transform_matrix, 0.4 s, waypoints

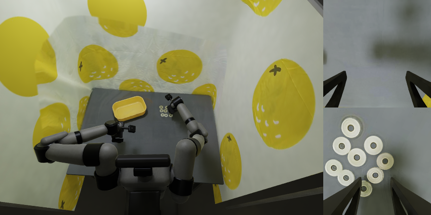R 563 -171 32, 29 17 -94, 54 -84 1, 44. L 308 192 128, 1 2 -100, -100 -3 -1, 89. Camera -167 -44 1167, 55 -4 -83, -3 -100 2
right matrix: 0.790 0.542 0.288 0.563 0.513 -0.841 0.173 -0.171 0.336 0.011 -0.942 0.032; gripper: 0.044
left matrix: 0.034 -0.999 0.006 0.308 -0.999 -0.034 0.019 0.192 -0.018 -0.007 -1.000 0.128; gripper: 0.089

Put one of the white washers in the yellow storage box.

right matrix: 0.785 0.547 0.290 0.568 0.515 -0.837 0.185 -0.165 0.344 0.005 -0.939 0.014; gripper: 0.045
